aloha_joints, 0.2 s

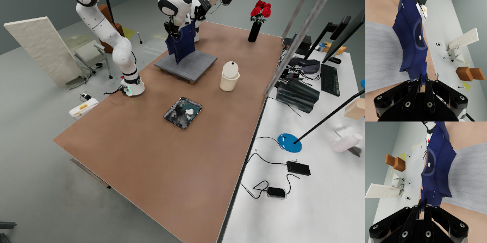R joints 37 -25 0 -137 35 92 -63, 166 -194 366, -56 29 -78, 83 15 -54, 11. L joints 54 63 -114 -135 16 102 21, 183 176 356, -58 -24 -78, -81 25 53, 12. Camera 850 -1146 862, -31 50 -81, 86 51 -2
[0.946, 1.105, -1.987, -2.353, 0.280, 1.777, 0.374, 0.13, 0.651, -0.430, 0.006, -2.391, 0.615, 1.605, -1.106, 0.13]

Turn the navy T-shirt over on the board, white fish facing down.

[0.962, 1.137, -2.106, -2.308, 0.174, 1.669, 0.317, 0.00, 0.665, -0.528, 0.014, -2.364, 0.676, 1.495, -1.010, 0.00]
